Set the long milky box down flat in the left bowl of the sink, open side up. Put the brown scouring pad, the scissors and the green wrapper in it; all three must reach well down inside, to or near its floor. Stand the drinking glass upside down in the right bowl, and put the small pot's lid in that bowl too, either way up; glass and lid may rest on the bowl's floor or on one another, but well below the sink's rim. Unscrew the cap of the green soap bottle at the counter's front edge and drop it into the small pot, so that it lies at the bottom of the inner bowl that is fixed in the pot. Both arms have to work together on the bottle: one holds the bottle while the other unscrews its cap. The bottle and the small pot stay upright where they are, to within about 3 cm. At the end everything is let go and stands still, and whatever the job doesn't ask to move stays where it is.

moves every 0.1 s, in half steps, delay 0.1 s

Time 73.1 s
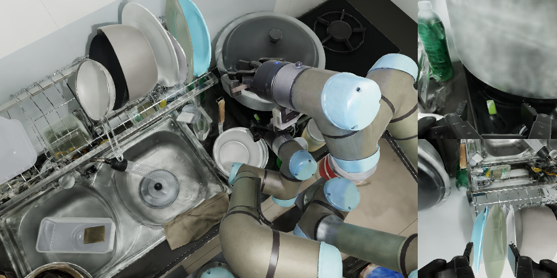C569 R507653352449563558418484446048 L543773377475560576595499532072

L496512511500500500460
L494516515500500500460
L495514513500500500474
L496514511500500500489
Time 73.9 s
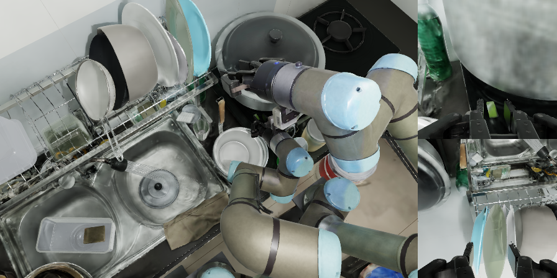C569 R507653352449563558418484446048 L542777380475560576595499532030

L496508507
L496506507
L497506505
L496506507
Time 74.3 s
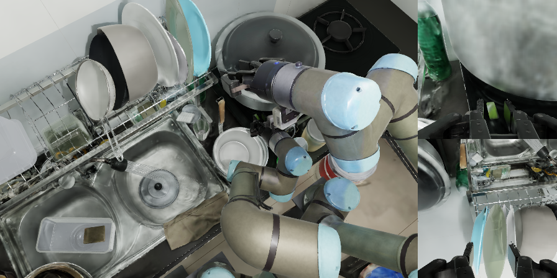C569 R507653352449563558418484446048 L541778381475560576595499532030

L497506505
L498504503
L498502503
L497504505
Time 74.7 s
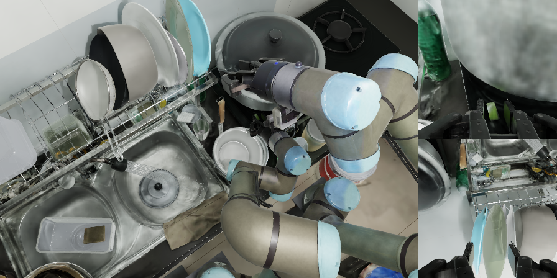C569 R507653352449563558418484446048 L541779382475560576595499532030

L497504505
L497504505
L498504503
L497504505
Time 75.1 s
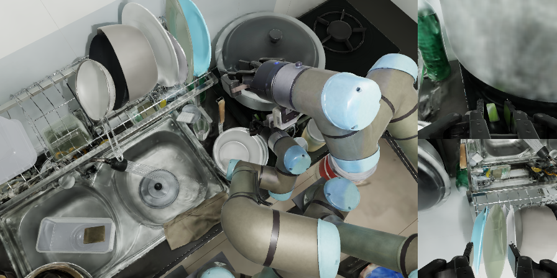C569 R507653352449563558418484446048 L541780383475560576595499532030

L497504505
L497504505
L498504503
L498504503
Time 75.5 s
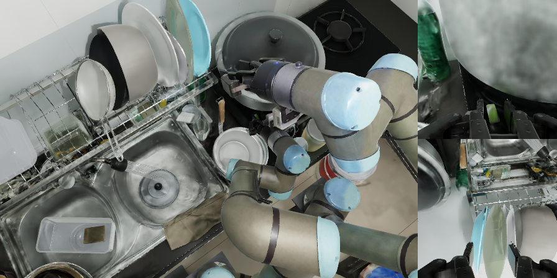C569 R507653352449563558418484446048 L541781384475560576595499532030

L496502502
L496502502
hold
hold
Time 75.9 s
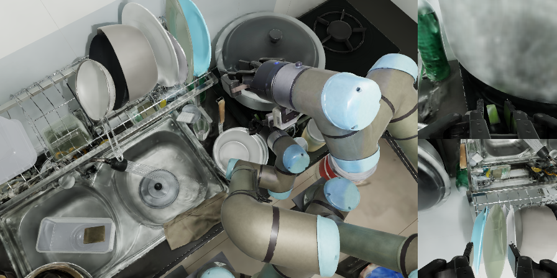C569 R507653352449563558418484446048 L541781384475560576595499532030

hold
hold
L500502500
hold
hold
hold
hold
L500502500
L500504500
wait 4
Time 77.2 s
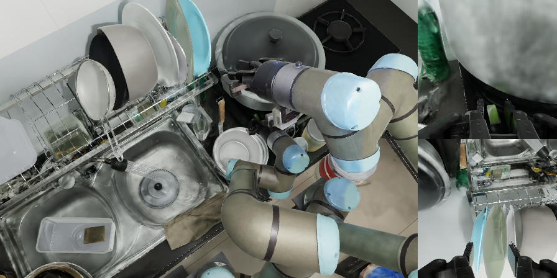C569 R507653352449563558418484446048 L540781384475559576595499532030

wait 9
L499500497499500502470
L500498500499500502470
L501498498499502502471
L503498499500502500485
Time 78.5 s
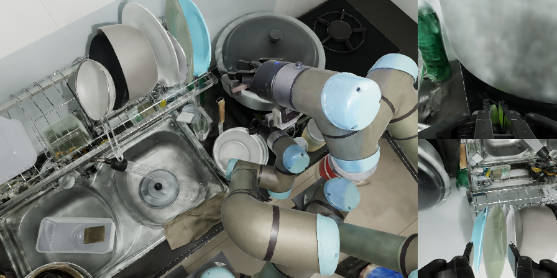C569 R507653352449563558418484446048 L540781384474560576595500532015

L501498498500500500486
L500498500500500500486
L500498500
hold
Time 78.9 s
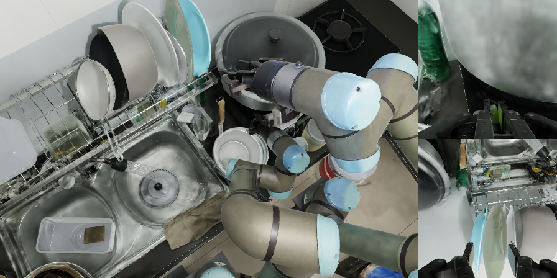C569 R507653352449563558418484446048 L540781384475560576595500532014

hold
hold
L483486490500496500490
L442458460499488502490
L394426415499476506490
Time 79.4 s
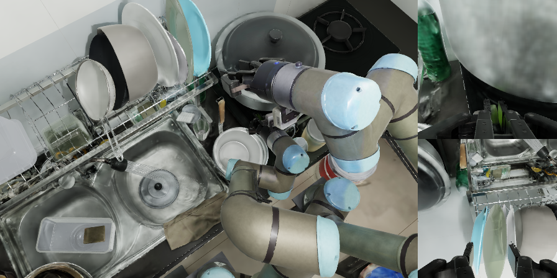C569 R507653352449563558418484446048 L539780383474560576595500533013

L362412378498470508490
L361418361497468510490
L382438369498472508490
L424462405499480506490
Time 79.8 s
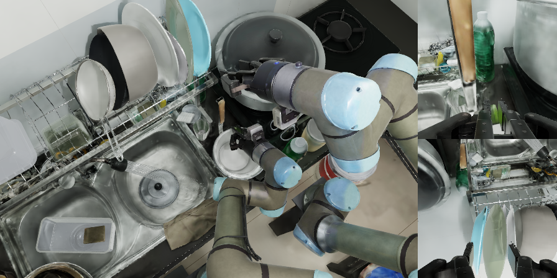C569 R507653352449563558418484446048 L516766361458559568587506549013

L466486455499490502490
L492496491
hold
hold
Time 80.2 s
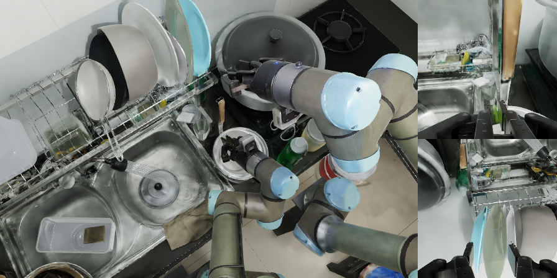C569 R507653352449563558418484446048 L509762352452559565584508554013

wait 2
L490504501500498500490
L461514500497490501490
L419528499494480499490
L377544493491468499490
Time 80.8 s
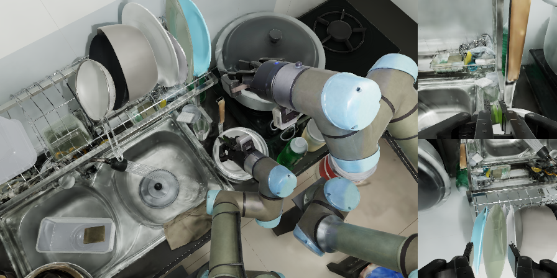C569 R507653352449563558418484446048 L504763353450560563582508557013

L342556482489458496490
L313566463487448495490
L294574441485442494490
L284580414483438493490
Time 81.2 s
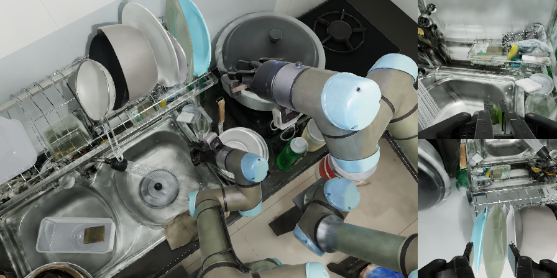C569 R507653352449563558418484446048 L470775347435566538559512580013

L281584387483434490490
L288586359484432488490
L308586337486430488490
L329582320487432486490
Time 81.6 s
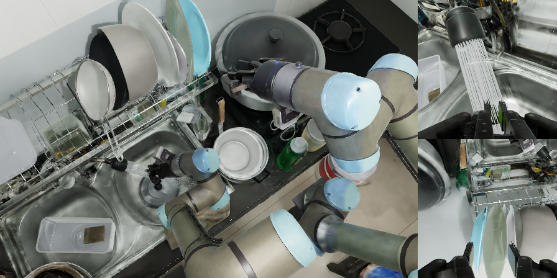C569 R507653352449563558418484446048 L435789327431572507527517595013

L357578313490434485490
L385574311490438485490
L414566321492442486490
L438556339493450489490
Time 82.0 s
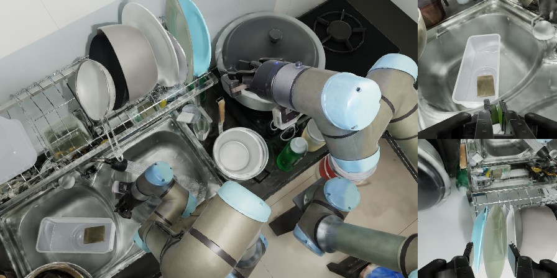C569 R507653352449563558418484446048 L409803293442577475488523597013

L458546365496460491490
L476534398497470494490
L488520437499482495490
L497510473499492497490
